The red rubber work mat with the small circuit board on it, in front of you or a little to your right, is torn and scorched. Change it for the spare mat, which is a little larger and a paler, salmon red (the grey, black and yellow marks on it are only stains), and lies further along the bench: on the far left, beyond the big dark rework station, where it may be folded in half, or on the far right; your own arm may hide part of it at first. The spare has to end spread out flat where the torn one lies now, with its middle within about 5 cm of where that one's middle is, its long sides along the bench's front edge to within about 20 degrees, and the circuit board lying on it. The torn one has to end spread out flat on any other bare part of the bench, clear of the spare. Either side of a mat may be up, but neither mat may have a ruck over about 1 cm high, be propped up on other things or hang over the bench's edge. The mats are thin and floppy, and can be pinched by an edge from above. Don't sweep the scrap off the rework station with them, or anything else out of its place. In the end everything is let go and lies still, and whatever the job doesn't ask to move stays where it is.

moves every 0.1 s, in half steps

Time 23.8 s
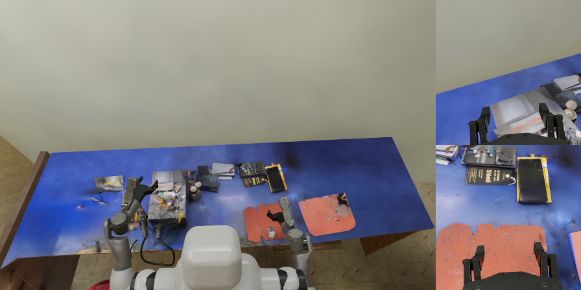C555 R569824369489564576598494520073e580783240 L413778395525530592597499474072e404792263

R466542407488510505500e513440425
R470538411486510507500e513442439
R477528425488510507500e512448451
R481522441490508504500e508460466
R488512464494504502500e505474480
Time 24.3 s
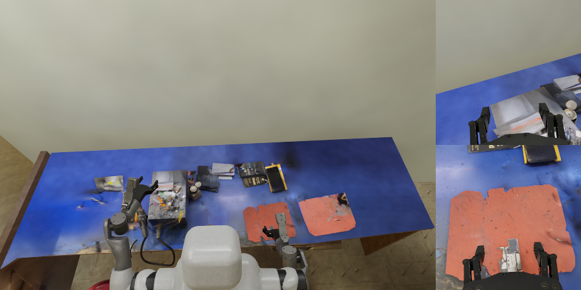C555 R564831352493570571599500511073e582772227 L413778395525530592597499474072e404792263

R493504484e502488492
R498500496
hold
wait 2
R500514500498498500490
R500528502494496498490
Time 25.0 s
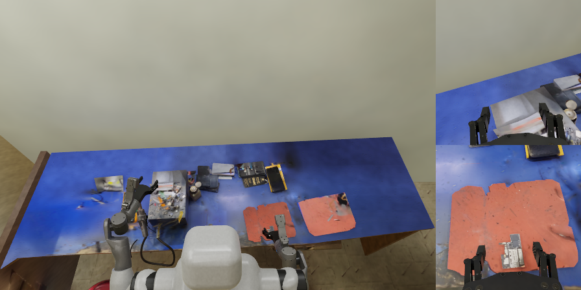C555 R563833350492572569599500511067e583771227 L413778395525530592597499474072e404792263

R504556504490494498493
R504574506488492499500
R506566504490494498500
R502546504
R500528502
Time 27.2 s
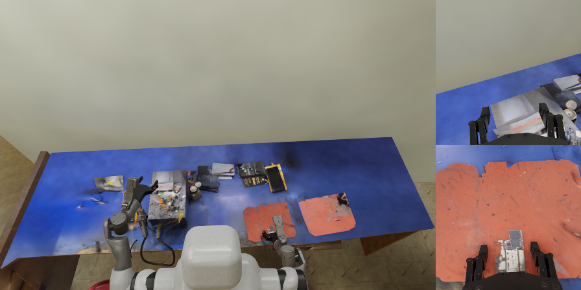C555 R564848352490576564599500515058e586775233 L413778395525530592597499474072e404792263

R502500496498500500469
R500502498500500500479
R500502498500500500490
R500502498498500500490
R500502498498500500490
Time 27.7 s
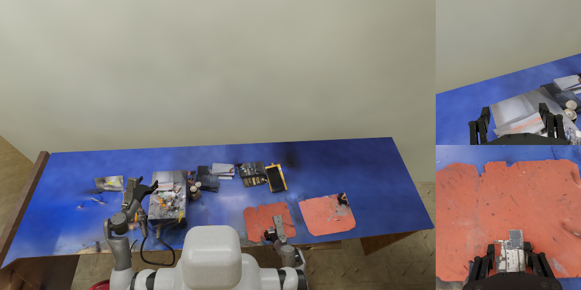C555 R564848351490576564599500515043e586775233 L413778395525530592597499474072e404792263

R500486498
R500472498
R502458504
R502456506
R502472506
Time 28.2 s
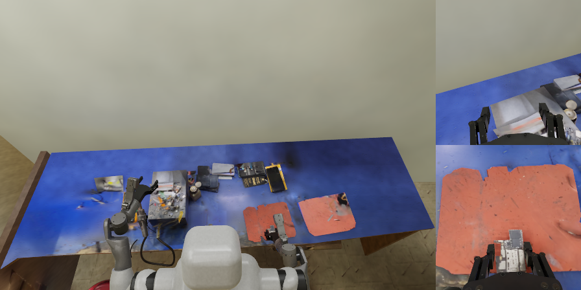C555 R564842351490577563599500516043e586774232 L413778395525530592597499474072e404792263

R502488504
R502494504
R502494504
R502494506
R502494506
R502494504
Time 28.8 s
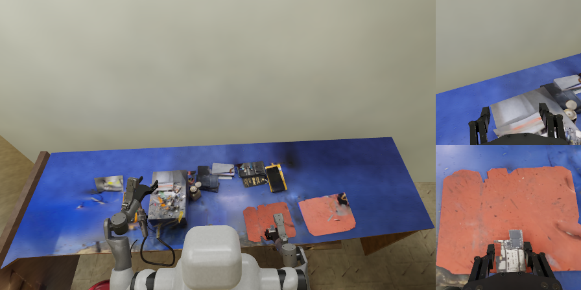C555 R564841351490577563599500516043e586774231 L413778395525530592597499474072e404792263

R502496502
hold
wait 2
R512498503
R526496509
R563494517
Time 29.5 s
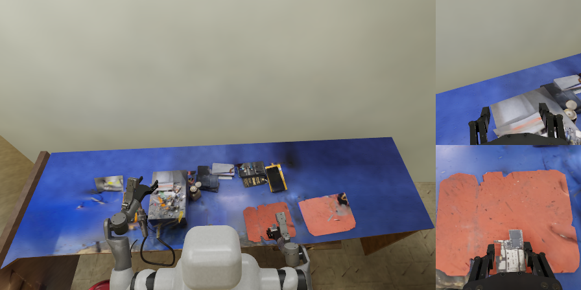C555 R568840352489577563599501516043e588773233 L413778395525530592597499474072e404792263

R591492526
R622492535
R632494540
R642496542
R642496542
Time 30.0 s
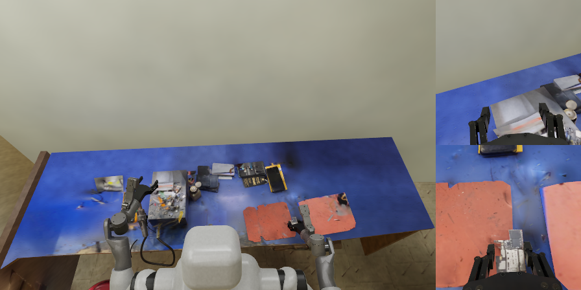C555 R597838361489577563599501516043e600768241 L413778395525530592597499474072e404792263

R642498540
R640498540
R632504538
R626510536
R601526527
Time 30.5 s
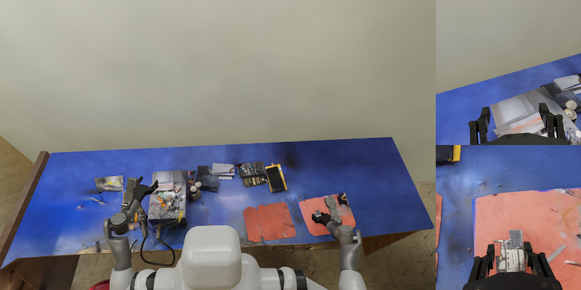C555 R629839370490576564599500516043e611764255 L413778395525530592597499474072e404792263

R583534522
R553538514
R533532511
R512522505
R504514502
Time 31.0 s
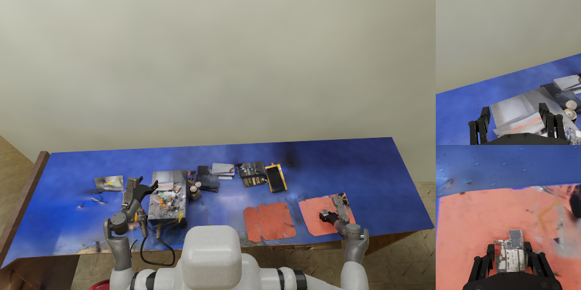C555 R639846374490577564599499516043e612765264 L413778395525530592597499474072e404792263

R498508498
R498506496
R498504498
R498504498
R498504496
R498504498
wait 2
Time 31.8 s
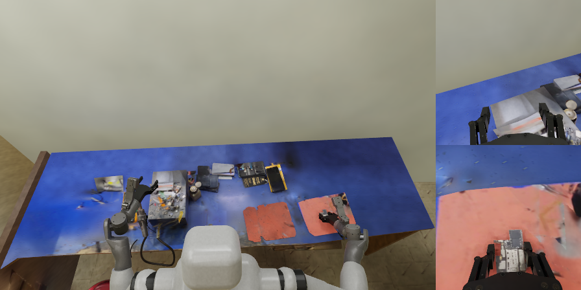C555 R639847373490577563599500515043e612765265 L413778395525530592597499474072e404792263

hold
hold
R500500500500500500514
R500500500500500500514
R500500500500500500511
hold
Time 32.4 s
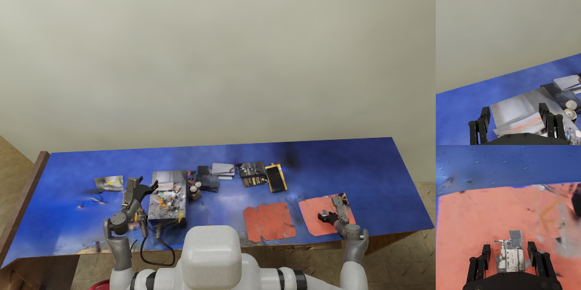C555 R639847373490577563599500515055e612765264 L413778395525530592597499474072e404792263

hold
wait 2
R500490500
R500482500
R494458500
R488442499
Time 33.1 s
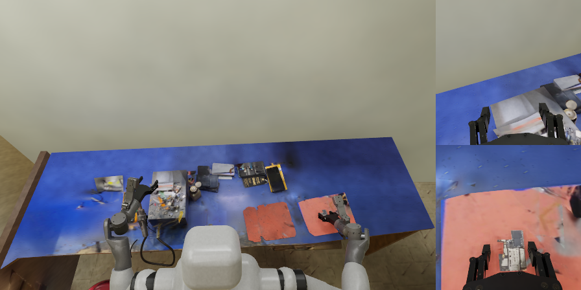C555 R638842373490577563599501515056e613764262 L413778395525530592597499474072e404792263

R478438497502498498494
R468444493502498498494
R470462495
R476478495
R488492497
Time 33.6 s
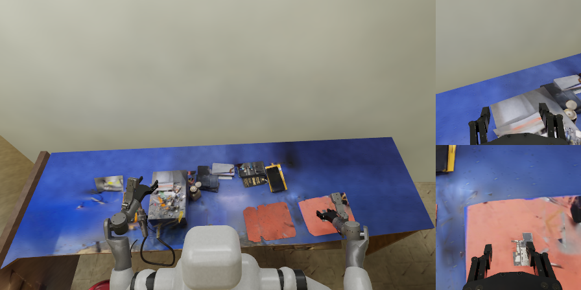C555 R632832372490576564599500516051e613761256 L413778395525530592597499474072e404792263

R496496500
hold
hold
R496500504e500500502
R484502511e500502504
R467506520502498500500e500504506
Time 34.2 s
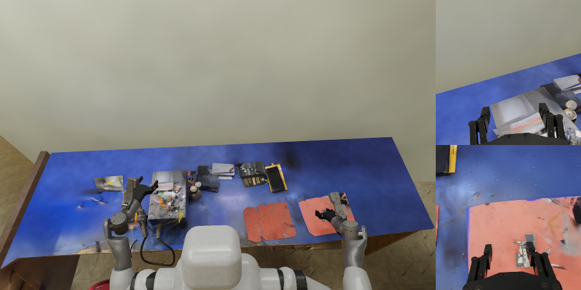C555 R630832373490576564599500516051e613761257 L413778395525530592597499474072e404792263

R449508530506496498500e498508510
R432510537508496498500e497510512
R414512542508496500500e497512514
R400510543508496500500e497514518
R386508541510496500500e495516520
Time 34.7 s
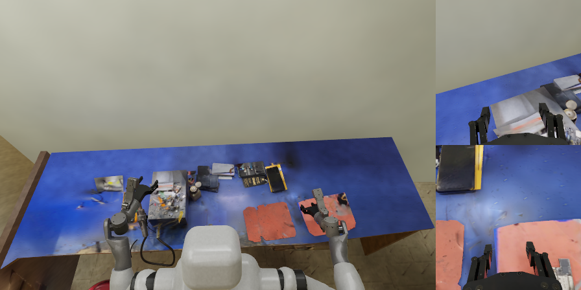C555 R611835383491572569599496517051e612764260 L413778395525530592597499474072e404792263

R374504538510496502500e495516522
R365502530508498504500e495516524
R361498522508498504500e495516526
R358496510506498504500e495514526
R360492496504498504500e495514528
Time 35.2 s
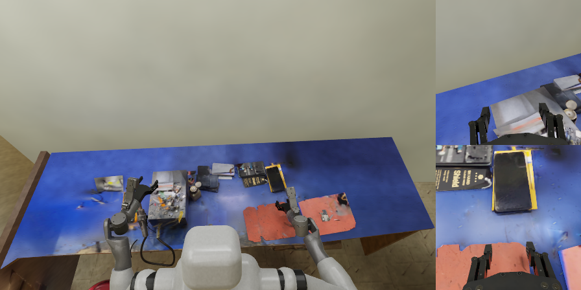C555 R579835388491567573599497516051e611767266 L413778395525530592597499474072e404792263

R361488486502498506500e495512528
R369490474e495512528
R378488463498500504500e495510530
R388488455496500504500e495510528
R400488448494500502500e495508528
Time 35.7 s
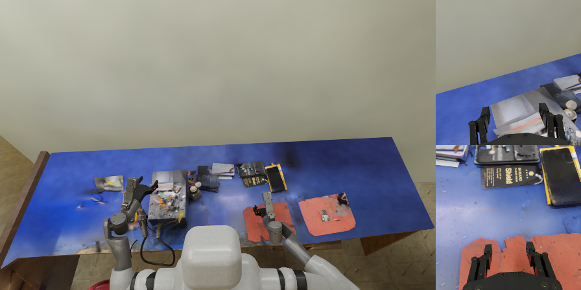C555 R550833379490568572599500514051e610770273 L413778395525530592597499474072e404792263

R415490444492500502500e495506526
R427488443494498502500e497504522
R442490447494498500500e497504520
R454494450492498498500e497504520
R464492460494498498500e497504518
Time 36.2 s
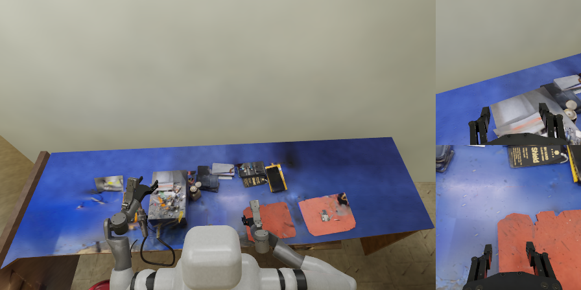C555 R535832366491573567599500514051e609771278 L413778395525530592597499474072e404792263

R475492471e497502512
R485496483498500500500e498502508
R494498492e498502504
R496498498
hold
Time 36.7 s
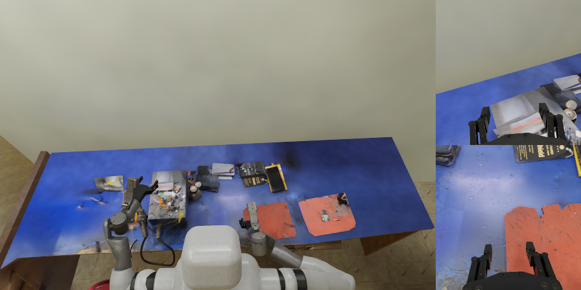C555 R533831363491574566599500514051e608772279 L413778395525530592597499474072e404792263

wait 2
R500514500
R498530500498500500500
R500560496494500498500
R500578498492500498500
R502570496494500498500
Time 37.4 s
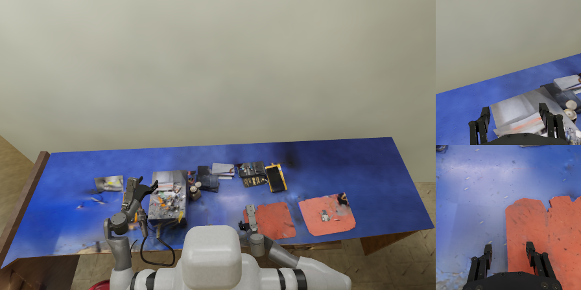C555 R532842362491576564599500514051e606774279 L413778395525530592597499474072e404792263

R502552500
R502532498
R502520498
R502510500
R500508498
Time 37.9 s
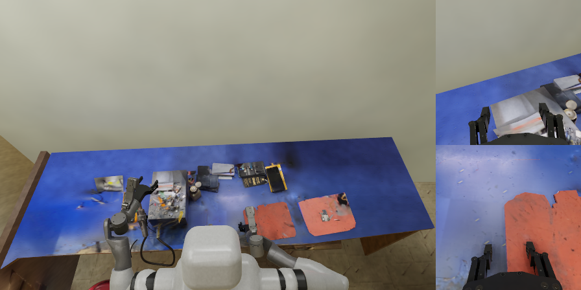C555 R532848363491576564599499514051e605776279 L413778395525530592597499474072e404792263

R502506498
R502506498
R502506498
R502506498
R502506498
R502506498
R502506498
R502506498
R502506498
R502506498
R502506498
R502506498498500500460
R502506498498500500460
R496506494498500502461
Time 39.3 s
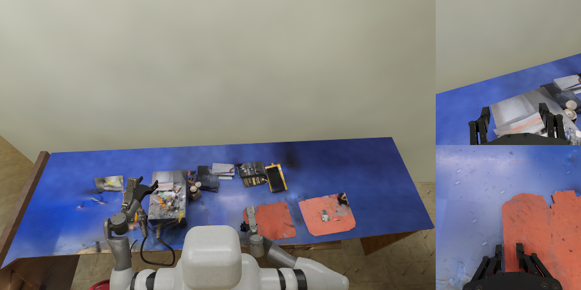C555 R533848363492576564599499513015e605776279 L413778395525530592597499474072e404792263

R496504494498498502479
R498502498500500500492
R502500500500500500492
R502500498500500500492
R502492500
R502482500
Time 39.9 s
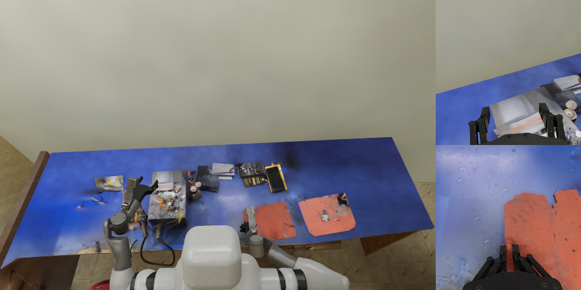C555 R532848362491577563599500514009e605776279 L413778395525530592597499474072e404792263

R502476502
R500474502
R500482502
R500492502
R502496502
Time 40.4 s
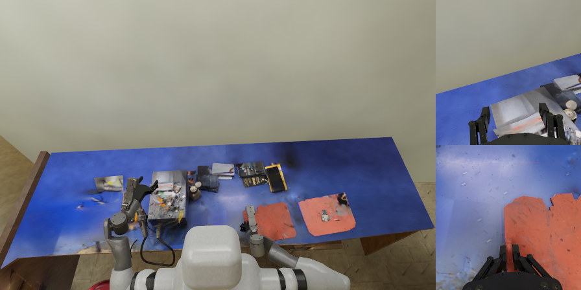C555 R532844362491577564599500514009e606775279 L413778395525530592597499474072e404792263

R502496502
R502496502
R502496504
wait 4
R494500500
R488500501
R468502501498500504492
R456504502498500506492
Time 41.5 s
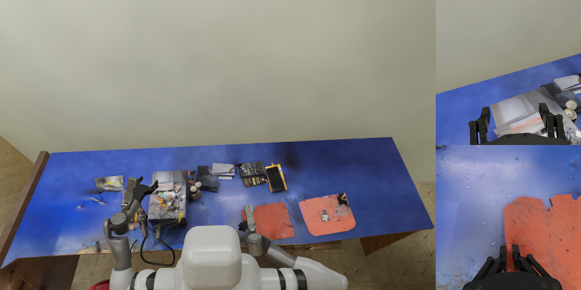C555 R529844363491577564599501513009e603778280 L413778395525530592597499474072e404792263

R436504505498500508492
R424504505498500508492
R404502506498500510492
R392502505499500512492
R382502503499500514492
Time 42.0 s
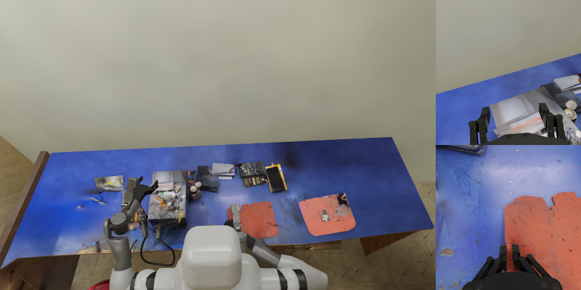C555 R508844365485576563599509512009e588788285 L413778395525530592597499474072e404792263

R380502501497500514492
R380502499497498512492
R380502499499498512492
R390506497498500510492e410528502
R400506497498500508492e414522498
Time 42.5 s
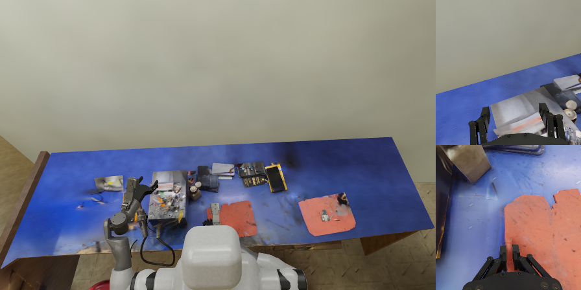C555 R480844366478575562598518512009e568797288 L413778395525530592597499474072e404792263

R416510492498500506492
R430508493
R450508494
R464506498
R478506497
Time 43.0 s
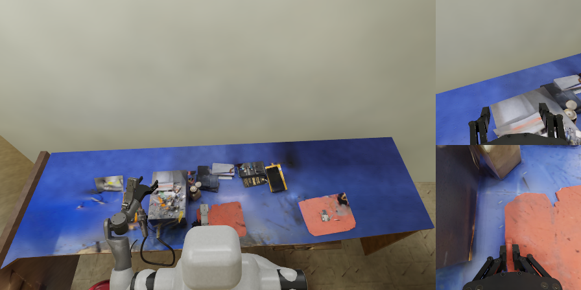C555 R467846365477575562597520512009e556798289 L413778395525530592597499474072e404792263

R484502497
R490502498
R492500498
R494500498
R494500496
R496500496
R496500496
R496500498
hold
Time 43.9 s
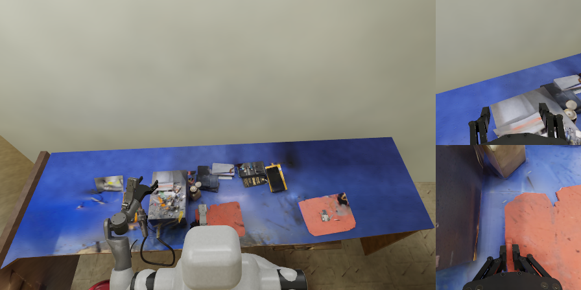C555 R466846365477575562597520512009e555798290 L413778395525530592597499474072e404792263

hold
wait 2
R500500500500500500518
R500500500500500500518
R500500500500500500514
hold
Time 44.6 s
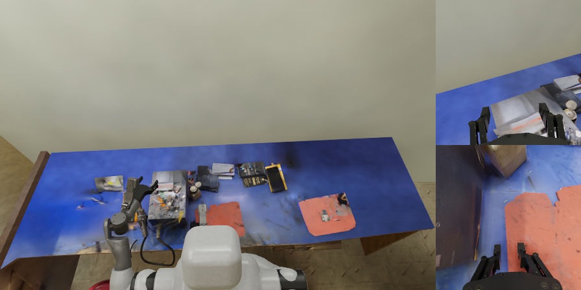C555 R465846365476575562597520512025e554798290 L413778395525530592597499474072e404792263

hold
hold
hold
R502488500
R504476500
R520446501500500504525
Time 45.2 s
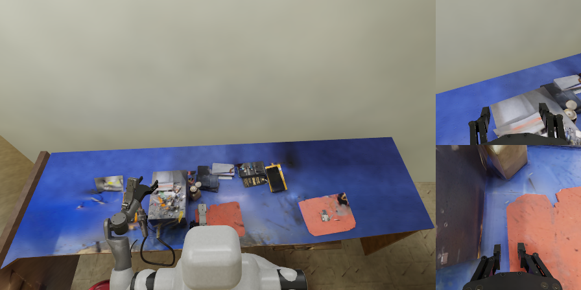C555 R466843364476575562597521513029e555798289 L413778395525530592597499474072e404792263

R536426502502500506525
R550420506504500508516
R556424501502500510500
R548446504502502506500e533500470
R532466503502502504500e515502469
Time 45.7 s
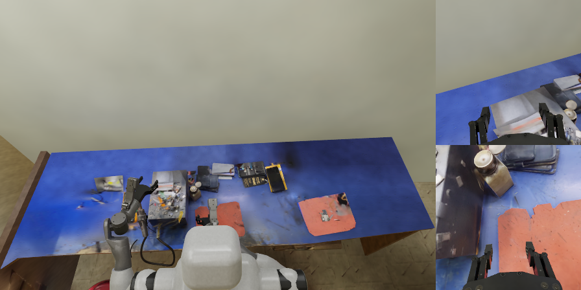C555 R476826365471572563596526513049e564798286 L413778395525530592597499474072e404792263

R514488497
R506496500
hold
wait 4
R514500501
R528500503498502500500
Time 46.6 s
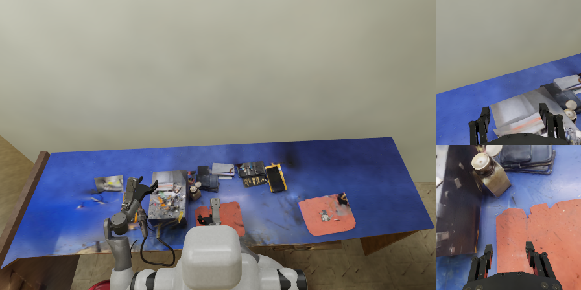C555 R479825365471572563595528513049e567798283 L413778395525530592597499474072e404792263

R562504507494508496500
R589506510492510496500e531496467
R617506515490512494500e542490458
R629510514488514497500
R637506520490516494500
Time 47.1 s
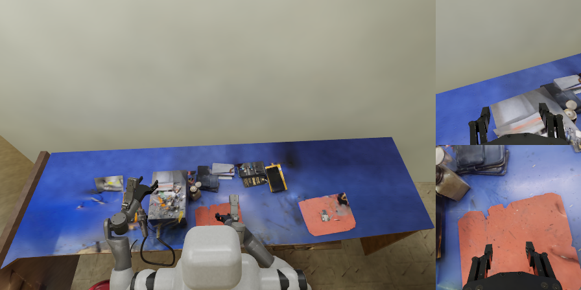C555 R504827367478578558597526502049e577795277 L413778395525530592597499474072e404792263

R637506516490516492500
R639506516490514492500
R639508516492512492500
R639504516498508492500
R637504510502502492500
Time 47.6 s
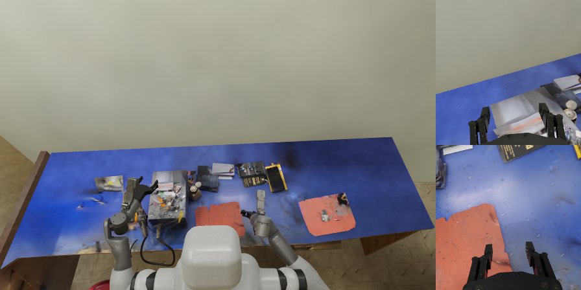C555 R538828371486583554597521492049e594785271 L413778395525530592597499474072e404792263

R640506504506496490500
R640506500507494488500
R644510497509494486500
R642510498509492488500
R644512494507492488500
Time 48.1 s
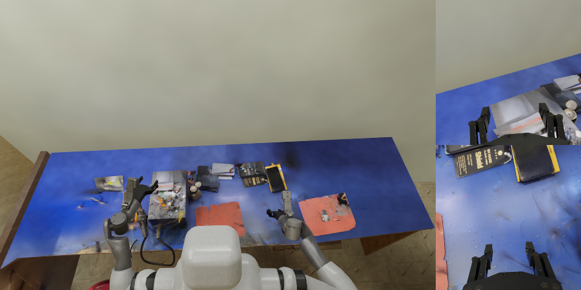C555 R571828372488578561599514502049e613762260 L413778395525530592597499474072e404792263

R646512495507492486500
R644512494507492486500
R644512494509492488500
R630512494508494490500
R618512493506496490500
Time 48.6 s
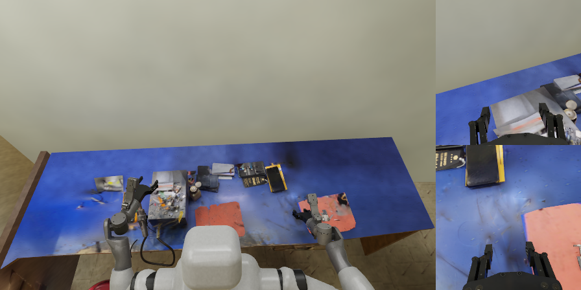C555 R603830372489573567599504512049e618747255 L413778395525530592597499474072e404792263

R580506496506496492500
R554504498
R526502499
R514500501
hold
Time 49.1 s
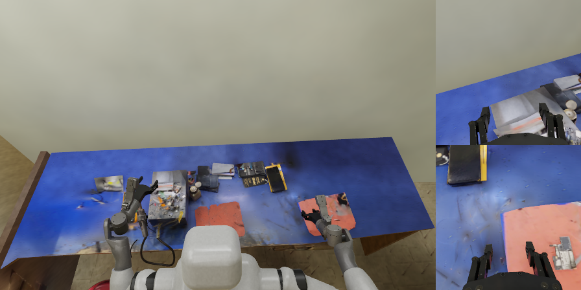C555 R612830372490572568599501513049e618746254 L413778395525530592597499474072e404792263

hold
hold
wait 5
R498516498498498500500
R498532498496498498500
R500560496492498498500
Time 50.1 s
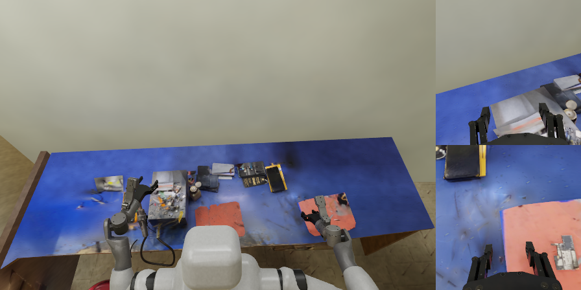C555 R612835371490574567599500514049e619746256 L413778395525530592597499474072e404792263

R500576496490496498500
R502568496492496496500
R500548500
R498526504
R496518500
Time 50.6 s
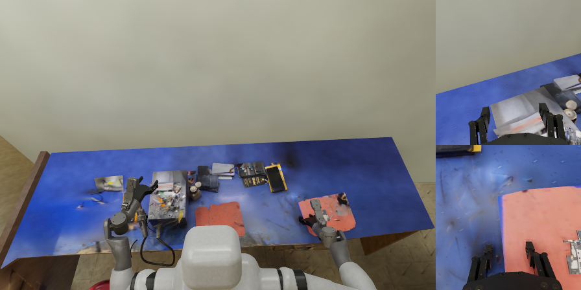C555 R613848371490577563599499516049e619750262 L413778395525530592597499474072e404792263

R498506502
R498504498
R498504498
R498504498
R498504496
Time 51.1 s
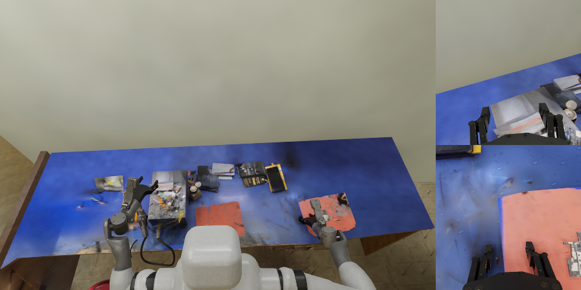C555 R613848371490576564599499516050e619751263 L413778395525530592597499474072e404792263

R498504496
R498504496
R498504496
R498504496
R498504496
R498504496
R498504496
R498504496
R498504496498500502460
R498504496498500502460
R494504496498500502462
R498502498500500500480
